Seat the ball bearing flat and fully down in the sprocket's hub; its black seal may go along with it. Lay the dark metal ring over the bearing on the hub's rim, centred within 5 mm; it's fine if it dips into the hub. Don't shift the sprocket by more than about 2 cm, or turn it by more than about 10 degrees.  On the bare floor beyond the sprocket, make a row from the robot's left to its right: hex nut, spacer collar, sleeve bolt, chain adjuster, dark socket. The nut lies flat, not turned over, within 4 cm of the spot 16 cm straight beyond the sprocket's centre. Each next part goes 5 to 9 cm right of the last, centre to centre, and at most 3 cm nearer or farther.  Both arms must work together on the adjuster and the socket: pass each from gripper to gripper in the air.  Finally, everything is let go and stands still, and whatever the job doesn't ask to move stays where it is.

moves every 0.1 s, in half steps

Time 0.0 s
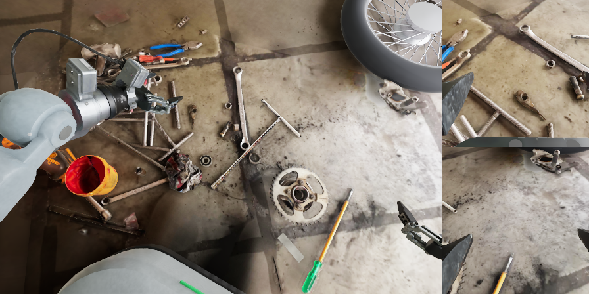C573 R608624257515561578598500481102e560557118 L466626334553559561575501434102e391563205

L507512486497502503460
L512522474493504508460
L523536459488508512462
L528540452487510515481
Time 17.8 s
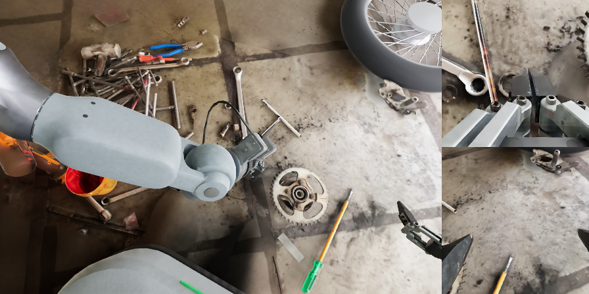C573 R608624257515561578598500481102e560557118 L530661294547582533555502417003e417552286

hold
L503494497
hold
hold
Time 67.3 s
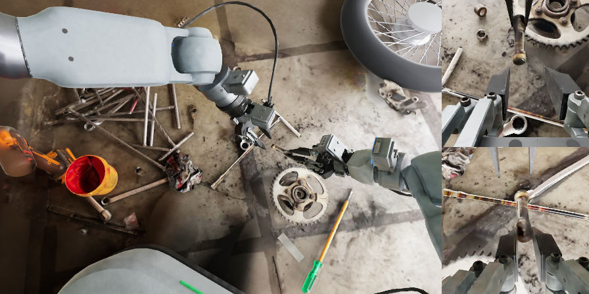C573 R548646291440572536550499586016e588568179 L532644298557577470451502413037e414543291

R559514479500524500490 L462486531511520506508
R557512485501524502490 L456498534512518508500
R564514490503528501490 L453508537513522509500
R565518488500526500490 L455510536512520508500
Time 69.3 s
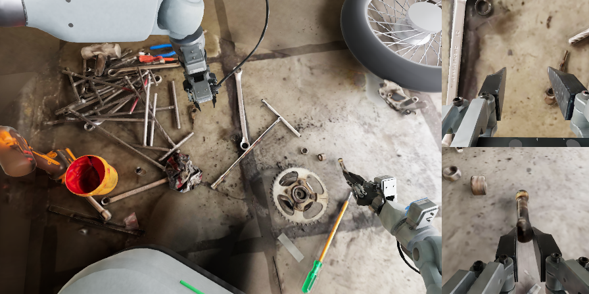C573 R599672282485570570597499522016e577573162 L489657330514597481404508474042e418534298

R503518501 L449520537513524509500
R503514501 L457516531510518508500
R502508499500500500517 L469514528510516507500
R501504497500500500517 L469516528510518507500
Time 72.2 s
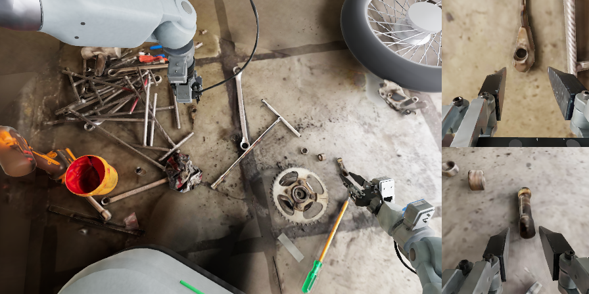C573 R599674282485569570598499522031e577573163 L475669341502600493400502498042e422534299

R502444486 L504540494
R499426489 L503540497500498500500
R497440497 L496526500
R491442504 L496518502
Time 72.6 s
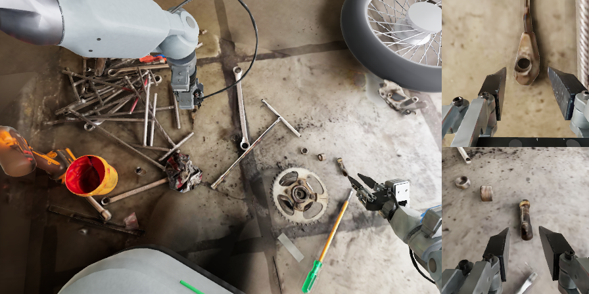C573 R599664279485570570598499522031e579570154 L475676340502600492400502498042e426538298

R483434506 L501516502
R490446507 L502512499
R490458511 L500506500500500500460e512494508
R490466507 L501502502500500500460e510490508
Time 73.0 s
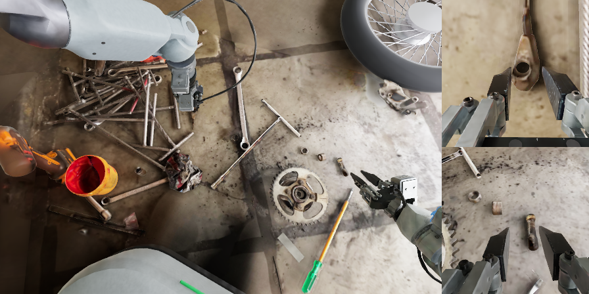C573 R596654280485570570598499522031e579568149 L475678339502600492400502498028e428539298

R494474507 L503498505501500502470
R500486504 L504498505500500500475
R503496501 L503498503500500500475
R503496501 L503496503502500499475
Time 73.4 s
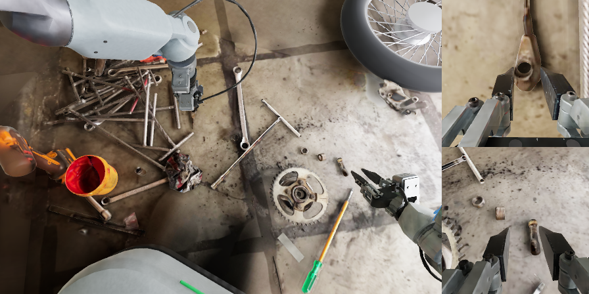C573 R595652280485569571598499522031e579568148 L475678340502600492400502498026e429538299

R503496501 L503480503
R503496501 L503464503
R503496501 L508454503
R503496501 L512456501
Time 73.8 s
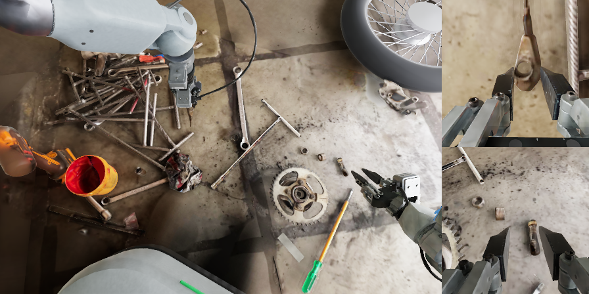C573 R596652280485569571598499522031e579568148 L474673340501600492400501498026e425535300

L513462500
L512468501
L510476502
L508480503
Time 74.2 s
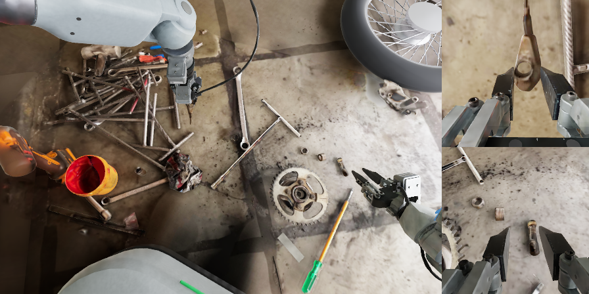C573 R596652280485569571598499522031e579568148 L475668340501600492400501498026e422531301

L507480501e500482509
L508480503e500480509
L505480502
L503482501
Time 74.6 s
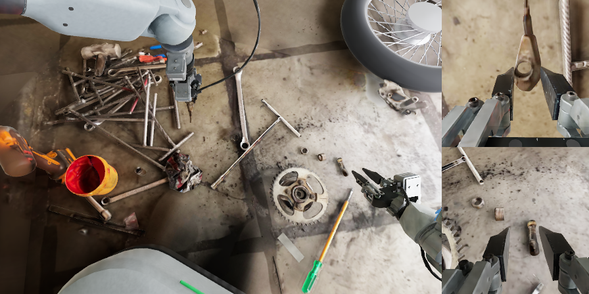C573 R596652280485569571598499522031e579568148 L475664340502600492400502498026e421528302

L503488501
L505494502
L504496500
L504496500
L505496502
L503496503
L503496503
L503498503
L503498503
L503496503
L503496503
L505498502
L505498502
L503498501
L503498501
L503498501
L521492493497490497490
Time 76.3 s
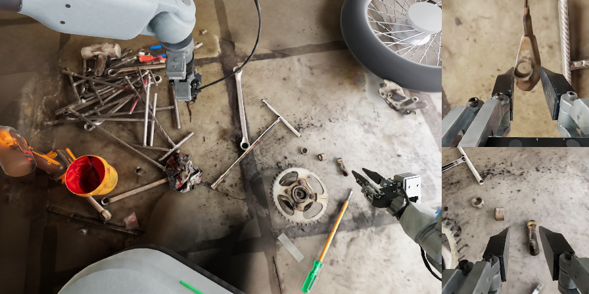C573 R596652280485569571598499522031e579568148 L475663340502600492400502498026e420528302

L536486483494482496490
L556482474490474493490
L568480466488470492490
L547488478493480494490
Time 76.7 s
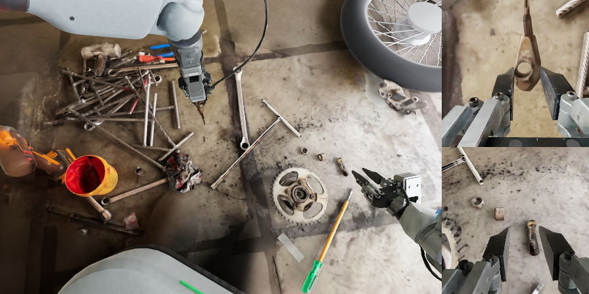C573 R596652280485569571598499522031e579568148 L485660335508599486402505478026e422529302

R483494506497490499513 L546486476493480494490
R467486513495482498513 L556484468488472492490
R474486514498486496509 L546486476492482493490
R462482518498480496500 L545486477493482494490
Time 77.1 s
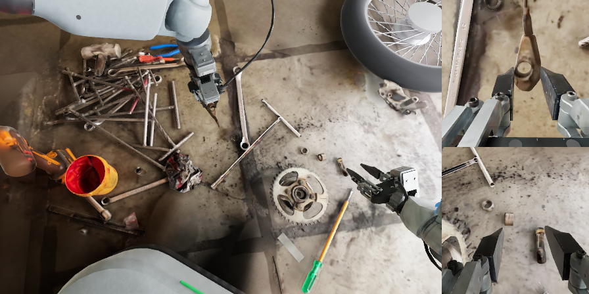C573 R591649282479571567595498531043e582567151 L493658330514597482407507463026e422530301

R443480520493472494500 L552484469490474493490
R454476524496476495500 L545486474493480494490
R452474525496476495500 L546486472491480495490
R443478520493470494500 L556482468488474492490
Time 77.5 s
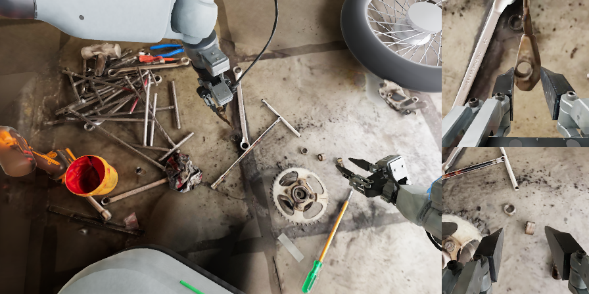C573 R581645286470575559588497548043e587566156 L502655326521596479416507447026e422532301

R449476524497476497500 L550484475492480493490e496520491
R453478522496476495500 L547486474493480494490e494522487
R443480520493470494500 L556484468490474492490
R452476525496476495500 L546484472490480493490
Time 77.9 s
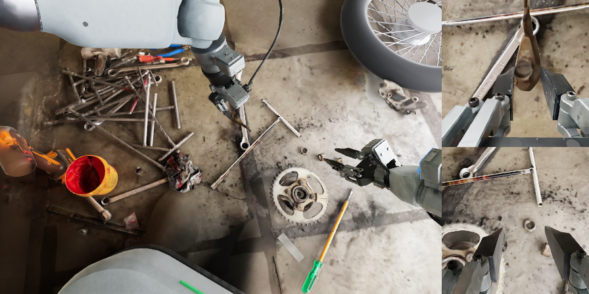C573 R572641290463578550578497563043e591564165 L511652321528593478426507433026e421535299

R452476525496476495500 L547486474492480493490
R439478522494470496500 L557484471490474492490
R451478523497476497500 L546486472490480493490
R453486522496476495500 L547488474493480494490
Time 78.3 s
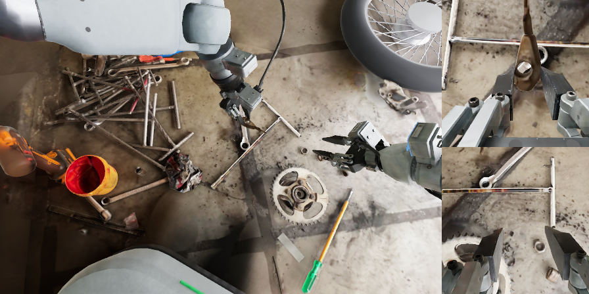C573 R563636294457580542567497574043e593563174 L519651316535591477436505423026e421537297

R443492520493472494500 L557490471490474493490
R449488524496476495500 L550490470490480493490
R463502520496482495500 L544494475493486494490
R465514514496484495500 L540496481496486495490
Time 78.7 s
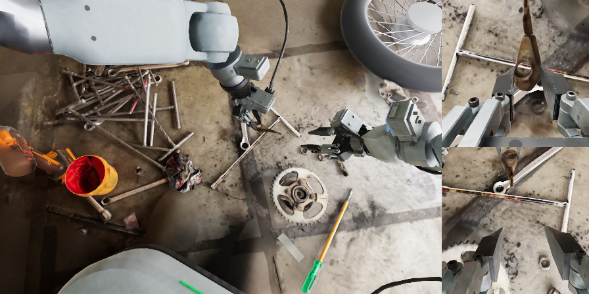C573 R553635298454583531553498585043e594563186 L528650312542588479450503413026e422541296

R462514513497484497500 L540498477496488495490
R472514511497486499500 L533498480496490495490
R482512508497490499500 L523498487497494497490
R487514506 L520498491
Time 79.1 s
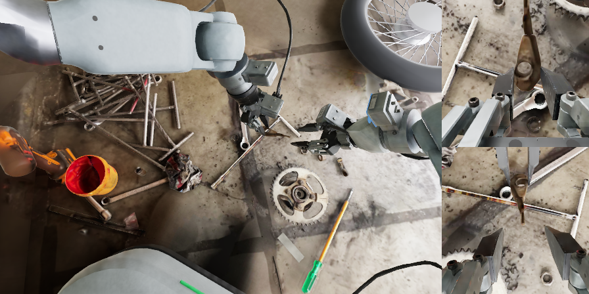C573 R548637300452584526546499589043e592563192 L533650309544587479455501411026e423543294

R491514504 L521498493e507514492
R490516502 L519498493e507514492
R490516502 L515500493
R490516502 L515500493
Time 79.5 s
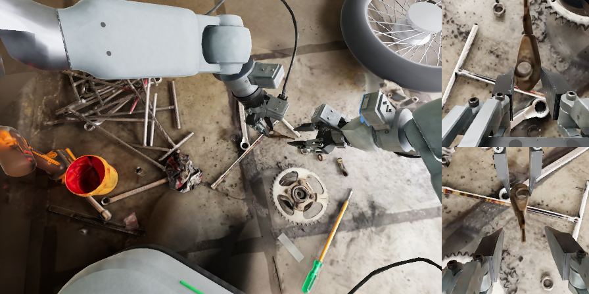C573 R547639301452584525546499589043e591563194 L536650307545587479455501411026e425545293

R490516502 L515500493
R493512499 L510498498
R495508498 L504498500
R497506499
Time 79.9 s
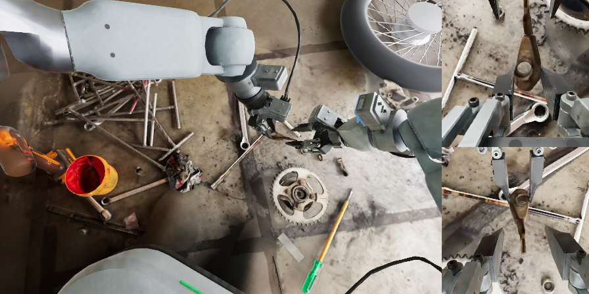C573 R546640302452584525546499589043e590564194 L537650307545587479455501411026e426546293

R497506499
R497504499 L503498503
R497504499
R497504499
hold
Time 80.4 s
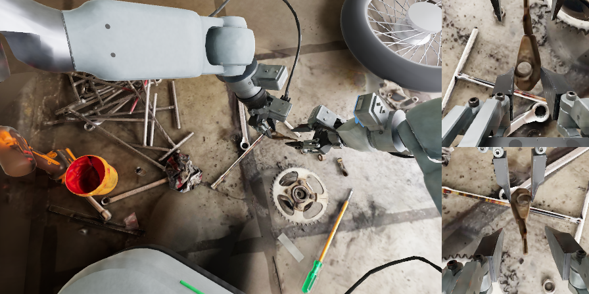C573 R546641302452584525545499589043e590564194 L538650307545587479455501411026e426546293

hold
hold
hold
R496504502500500500482
R493508503500500500482
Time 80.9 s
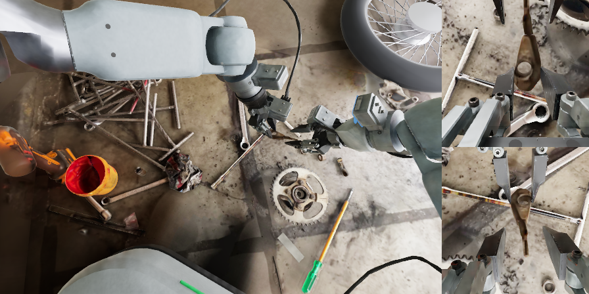C573 R545641302452584525545499589034e590564195 L538650307545587479455501411026e426546293

R490512502500500500486
R494508501
R497504499500500500474
R500500500500500500475
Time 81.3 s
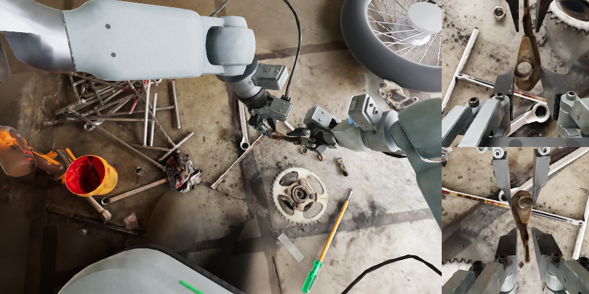C573 R544642302453584525545499589016e589564195 L538650307545587479455501411026e426546293

R500500500500500500484
R500500500500500500492
R500500500500500500492
R500500500500500500492
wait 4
L499500498500500500519
L499500498500500500519
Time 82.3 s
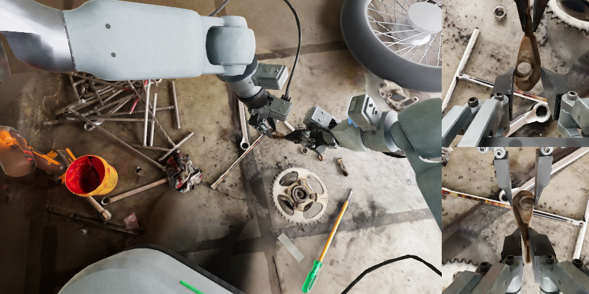C573 R544642302452584525545499589008e589564195 L538650307545587479455501411032e426546293

L499500498500500500517
L500500500500500500506
hold
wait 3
R518502492 L489484505
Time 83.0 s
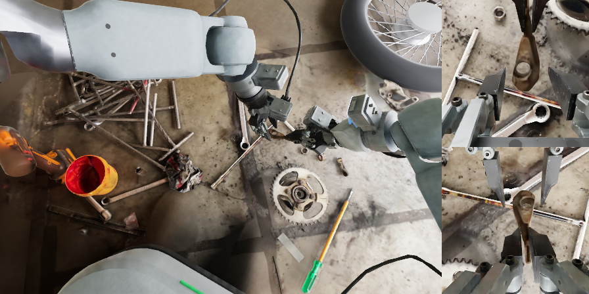C573 R544642302452584525545499589008e589564194 L537649307545587479455501411043e425545293

R536504483 L479468507
R556510474503512503492 L457466507502506499500
R563512473507522506492 L442470498502512499500
R553514471505522506492 L440480495503512501500
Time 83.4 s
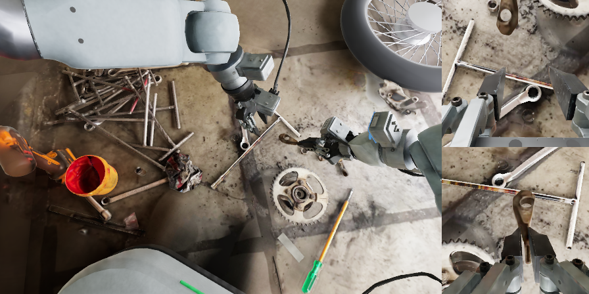C573 R555645297453582532553497585008e591565186 L528644308544587477451502413043e417541294

R547510478507520506492 L441492488503512501500
R549508482509522505492 L438502480500514500500
R554514475509522505492 L425510482501516502500
R534508484506514504492 L451510485501510502500
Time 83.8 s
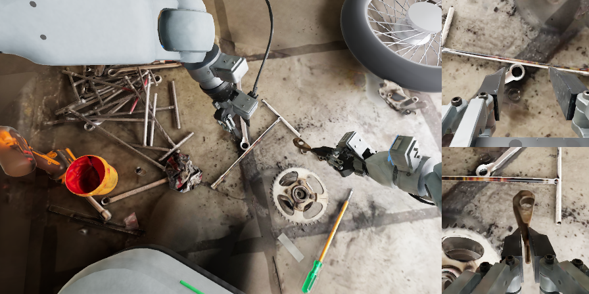C573 R564647293456579543565495576008e591565175 L515644306541588475444502417043e409537293

R535508486503514503492 L455508483501510502500
R544508486507520506492 L442510480500514500500
R557516476509522505492 L423516481501514502500e457492478
R537514480503514503492 L451512485501508502500e470498483
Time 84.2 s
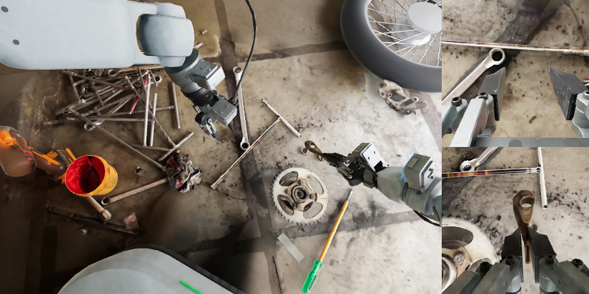C573 R572650290459575552574494567008e590566167 L504646303538588472437502422043e402534290

R538512482503514503492 L458506482500508500500
R549510486509520505493 L446506483502512499500
R560520472507524506493 L424514483502514504500
R539516480503516503493 L452510483499510503500
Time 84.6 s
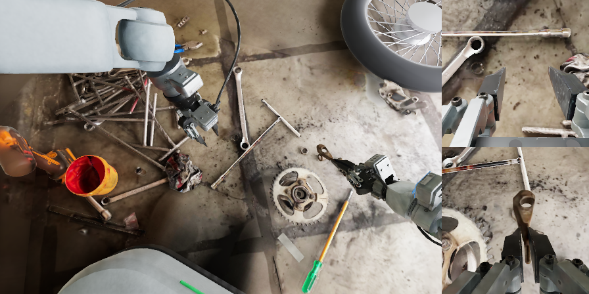C573 R579652288463571560581493558008e588566162 L494647301535589471432503427043e397532288

R539512484503514503493 L455508483500510500500
R548510484507518506493 L441510481500512500500
R559518475507524506493 L423516481502514504500
R539516480503516503493 L453510484501510502500
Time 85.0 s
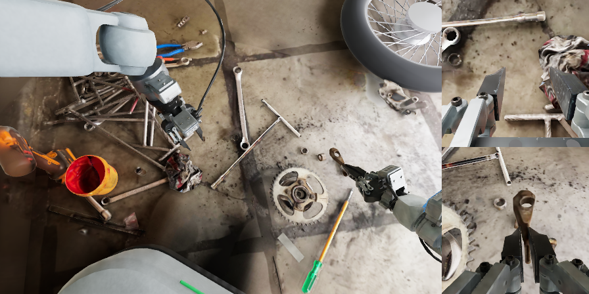C573 R589655284470568567588493546008e586567157 L482649297532589468426502433043e392529286

R536514483506514504493 L455508483500508500500
R546510485509520505493 L441510481500512500500
R558520473507524506493 L423514481502514504500
R535514481504514505493 L454508486501508502500
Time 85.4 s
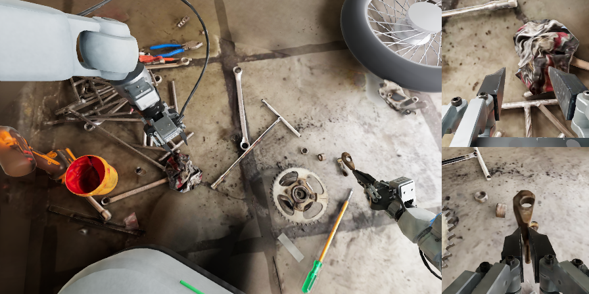C573 R597657280477563574594494535008e583567153 L470651295528590467421502439043e387526283

R537514485504514505493 L456508485500508500500e481496482
R546514485507520506493 L443510482500512500500e477494480
R555524477507524506493 L425512480501514502500
R535518481503516503493 L453508489501508502500
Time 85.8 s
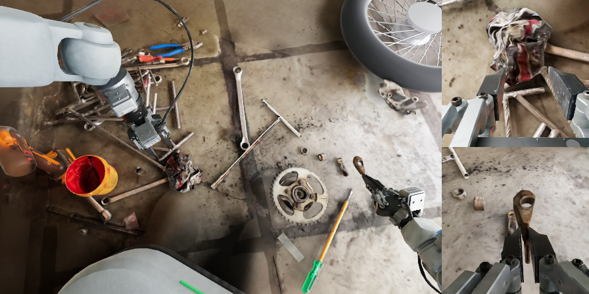C573 R605660277484559579597496522008e580569153 L459653292525590465417502445043e383524280

R533522485503516503493 L454508486501508502500
R538528487509518505493 L443510482500512500500
R544542480507522506493 L424514478501514502500
R533530485502516504493 L449510486501508502500
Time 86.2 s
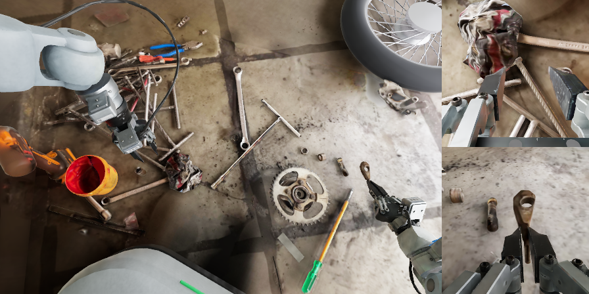C573 R611666274493555583599498510008e577571155 L448654289522591464412502452043e380521278

R517526494503510503493 L454510486501508502500
R512526501505506502493 L455512488500510500500
R508534498501506502493 L449514484499508503500
R509528496 L457512489501506502500
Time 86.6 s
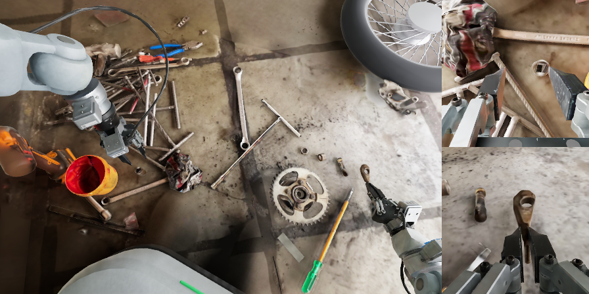C573 R614671274496553585600499505008e575573159 L440656287519591463410502457043e378519276

R504516500 L474508492
R502512499 L481512493500504500500
R499512503 L486516493
R496512502 L485516492
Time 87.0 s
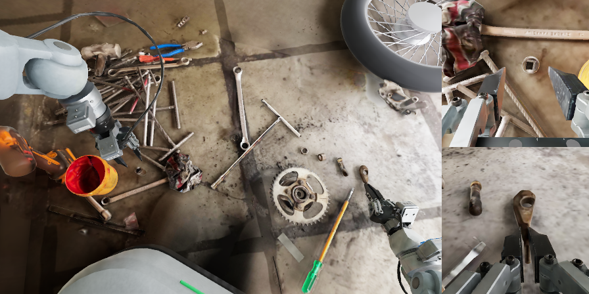C573 R614674274496553585600499505008e575574162 L437658286519591463409502459043e378519276

R498510501 L487514491498502501500
R500506500 L490510493
R499502503500500500518 L496512495
R499500503500500500518 L498516496
